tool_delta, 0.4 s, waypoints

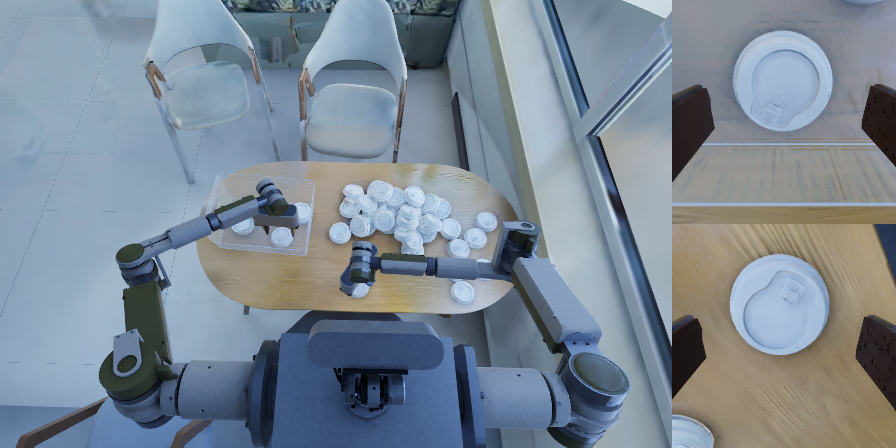R 55 1206 368, 0 100 0, -59 0 -81, 84. L -209 1204 549, 0 100 0, 99 0 -10, 84. Camera 1268, -1 90 43, 100 1 0

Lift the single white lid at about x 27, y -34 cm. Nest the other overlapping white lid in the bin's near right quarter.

R570401517499502519500 L500500499500500500500
